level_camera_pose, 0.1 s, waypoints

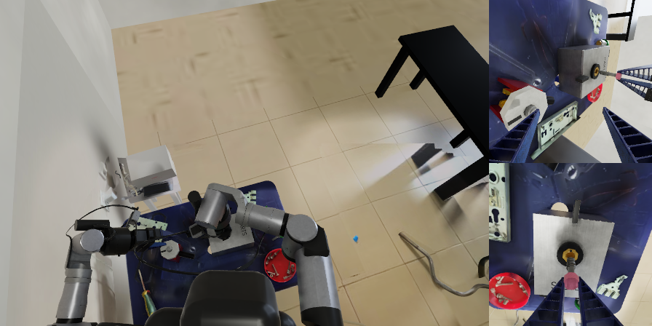R -66 1112 305, 0 100 0, -40 0 91, 18. L -262 1115 261, 74 63 23, 60 -78 19, 83. Camera 1272, 1 89 46, 100 -1 0
R483778326500600500460500591018 L434779315574563523560422519083

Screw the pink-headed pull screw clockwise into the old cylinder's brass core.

R484780326499600499459500591000 L434779315575562523559422519084
